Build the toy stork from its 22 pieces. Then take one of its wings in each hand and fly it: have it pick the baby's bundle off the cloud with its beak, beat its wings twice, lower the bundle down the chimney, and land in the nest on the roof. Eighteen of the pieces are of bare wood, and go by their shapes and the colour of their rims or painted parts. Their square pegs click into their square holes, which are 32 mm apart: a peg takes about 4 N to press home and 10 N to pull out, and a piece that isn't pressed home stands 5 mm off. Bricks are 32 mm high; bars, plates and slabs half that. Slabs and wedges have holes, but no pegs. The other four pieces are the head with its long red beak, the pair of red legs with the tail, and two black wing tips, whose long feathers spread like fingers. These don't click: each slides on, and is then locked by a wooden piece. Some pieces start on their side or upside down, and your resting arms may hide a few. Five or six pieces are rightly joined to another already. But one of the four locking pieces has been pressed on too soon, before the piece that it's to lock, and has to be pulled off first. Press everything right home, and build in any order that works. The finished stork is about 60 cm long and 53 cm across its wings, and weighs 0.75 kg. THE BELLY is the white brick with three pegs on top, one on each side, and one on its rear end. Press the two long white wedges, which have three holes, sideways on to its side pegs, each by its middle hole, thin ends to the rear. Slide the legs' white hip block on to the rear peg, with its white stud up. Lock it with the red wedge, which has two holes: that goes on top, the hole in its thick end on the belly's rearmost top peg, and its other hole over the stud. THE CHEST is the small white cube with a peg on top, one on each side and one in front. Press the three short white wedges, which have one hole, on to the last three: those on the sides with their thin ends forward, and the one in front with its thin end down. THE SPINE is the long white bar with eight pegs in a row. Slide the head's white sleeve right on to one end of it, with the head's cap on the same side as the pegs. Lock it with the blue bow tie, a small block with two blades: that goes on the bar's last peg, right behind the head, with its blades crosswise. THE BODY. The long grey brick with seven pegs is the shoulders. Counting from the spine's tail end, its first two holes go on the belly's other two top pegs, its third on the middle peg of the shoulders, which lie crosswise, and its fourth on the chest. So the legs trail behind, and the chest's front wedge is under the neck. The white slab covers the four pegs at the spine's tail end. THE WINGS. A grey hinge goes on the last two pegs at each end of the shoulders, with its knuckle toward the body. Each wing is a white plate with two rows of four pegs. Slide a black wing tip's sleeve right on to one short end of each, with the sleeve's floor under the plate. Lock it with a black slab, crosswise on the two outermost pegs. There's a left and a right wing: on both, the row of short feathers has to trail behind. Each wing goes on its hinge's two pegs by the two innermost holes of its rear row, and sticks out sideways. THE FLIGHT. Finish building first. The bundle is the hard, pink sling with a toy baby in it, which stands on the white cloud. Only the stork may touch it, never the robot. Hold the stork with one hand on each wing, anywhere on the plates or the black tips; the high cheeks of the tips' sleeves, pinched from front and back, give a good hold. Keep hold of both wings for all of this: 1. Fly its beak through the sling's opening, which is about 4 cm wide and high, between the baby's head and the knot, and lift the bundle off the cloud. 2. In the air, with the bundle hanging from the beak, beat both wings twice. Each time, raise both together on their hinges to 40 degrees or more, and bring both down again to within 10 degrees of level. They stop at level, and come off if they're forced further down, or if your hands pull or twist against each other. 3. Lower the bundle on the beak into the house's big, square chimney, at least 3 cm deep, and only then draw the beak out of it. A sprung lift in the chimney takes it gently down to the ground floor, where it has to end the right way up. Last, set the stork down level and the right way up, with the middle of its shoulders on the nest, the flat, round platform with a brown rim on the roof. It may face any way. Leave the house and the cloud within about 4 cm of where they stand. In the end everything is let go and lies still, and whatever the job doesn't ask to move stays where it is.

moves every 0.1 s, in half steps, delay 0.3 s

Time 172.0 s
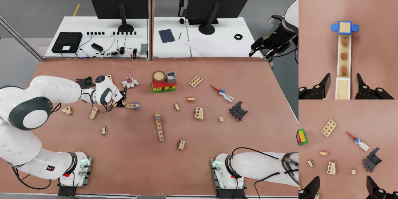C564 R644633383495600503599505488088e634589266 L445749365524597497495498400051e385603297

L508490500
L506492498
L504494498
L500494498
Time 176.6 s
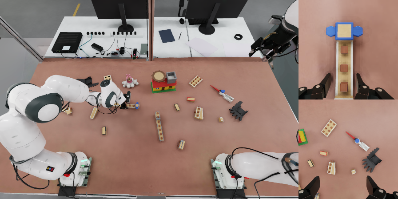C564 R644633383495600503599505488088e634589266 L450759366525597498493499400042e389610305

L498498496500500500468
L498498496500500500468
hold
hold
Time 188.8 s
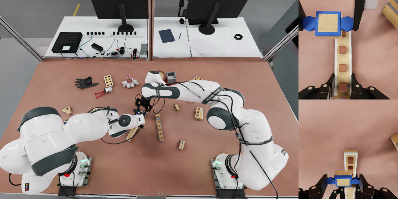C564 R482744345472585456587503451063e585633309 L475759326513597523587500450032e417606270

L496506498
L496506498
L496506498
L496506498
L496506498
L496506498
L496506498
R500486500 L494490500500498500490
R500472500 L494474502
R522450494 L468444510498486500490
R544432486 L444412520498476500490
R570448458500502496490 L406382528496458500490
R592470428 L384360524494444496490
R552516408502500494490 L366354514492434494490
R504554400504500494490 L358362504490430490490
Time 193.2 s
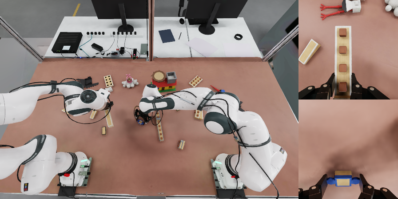C564 R480758328475586456587500451063e581634305 L419721345491597524594500534032e348592267

R504506502 L504498506
R504506502 L504496506
R504506502 L504496506
R504506502 L504498504
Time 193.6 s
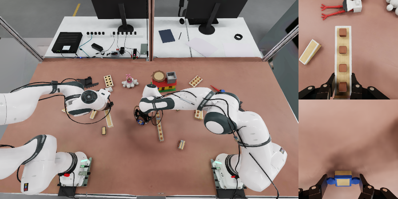C564 R480758328475586456587500451063e581634305 L418722345490597524594501534032e349591267

R504506502 L504498502
R504506502
R504506502
R504506502
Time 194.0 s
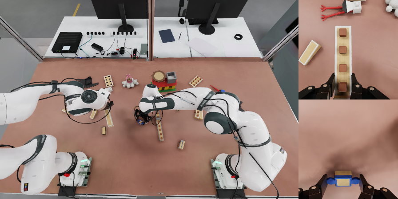C564 R480758328475586456587500451063e581634305 L419721345490596525594501534032e349591267

R504506502502500500520
R504506502502500500520
R504506502502500500520
R504504500500500498514
R504498494
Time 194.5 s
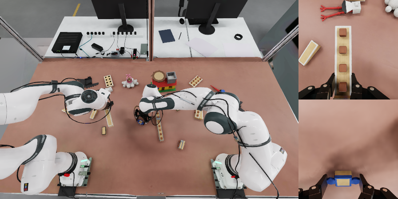C564 R480759328475586456587500451067e581634305 L419721346490596525594501534032e349591267

R502492496
R502490496
R502490496
R502490496
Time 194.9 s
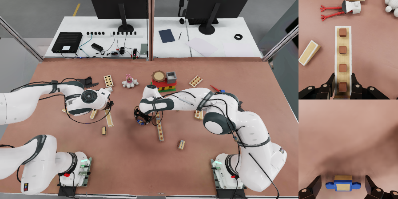C564 R480760328475587457587501451084e580635305 L419721346490596525594501534032e349591267

R502490496
R502490496
R502490498
R502478502
R504468508498502500500
R514446522
R522428536
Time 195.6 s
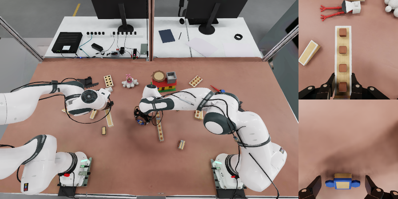C564 R480759328476587457587500451084e581634305 L419721345490596525594501534032e349591267

R548404542498498500500
R570390544500494500500
R602380542502486498500
R626376538504478498500
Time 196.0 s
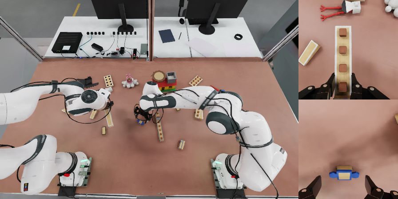C564 R481752331476587456588501452084e583630304 L419721345490596525594501534032e349591267

R650386536504472498500
R662398536506468500500
R672416538506466500500
R676430538506464500500
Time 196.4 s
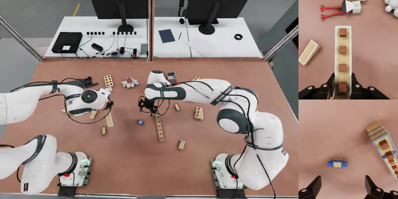C564 R491736337478587455590499456084e590621303 L419721345490596525594501534032e349591267

R678442538504464500487
R678448540502462500487
R678458542502462502475
R676464542502462502488
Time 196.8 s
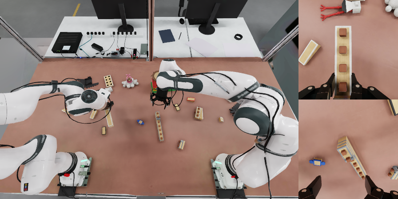C564 R515720345487588454596499471084e601610299 L419721345490596525594501534032e349591267

R676474544500462502488
R676478542500460502500
R674488544498460502500
R674494544498460502500
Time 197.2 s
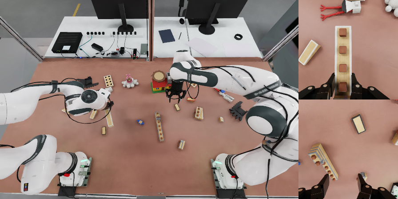C564 R547711353498589453599497490058e611603296 L419721345490596525594501534032e349591267

R672504546496460504500
R672512546494460504500
R672520546494458504500
R670528546492458504500
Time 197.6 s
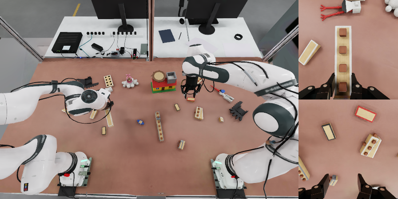C564 R575708361509588453599495509058e617601295 L419721345490596525594501534032e349591267

R666540546492460504500
R664550548490460504500
R660564552490460504500
R658574558490460504500
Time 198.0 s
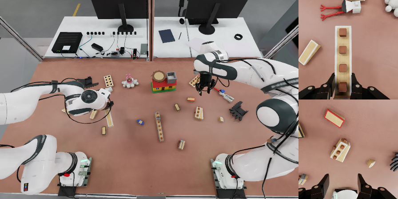C564 R603709368519587454596494528058e622601296 L419721345490596525594501534032e349591267

R654588562490462504500
R652594566490462504500
R646606568490462504500
R640616568490464504500
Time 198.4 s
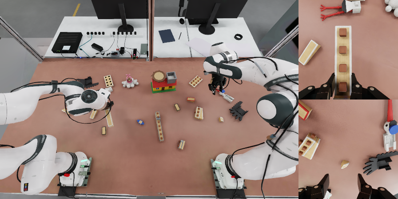C564 R630715374528584453589495545058e626604301 L419721345490596525594501534032e349591267

R628630566490466504500
R620642562490468504500
R594628554492474504500
R570610548492478504500
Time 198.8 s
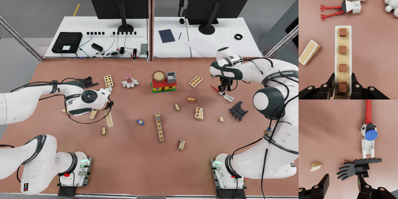C564 R654727380537581454581496559058e631610309 L419721345490596525594501534032e349591267

R538572538496484506500
R514542532498488506500
R500522528500490506500
R496512522500492506500
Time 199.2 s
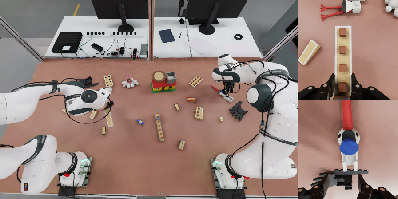C564 R670744385542579454575499566058e634620318 L419721345490596525594501534032e349591267

R496514518500492504500
R496516514500492504500
R496516512500494504500
R496516510
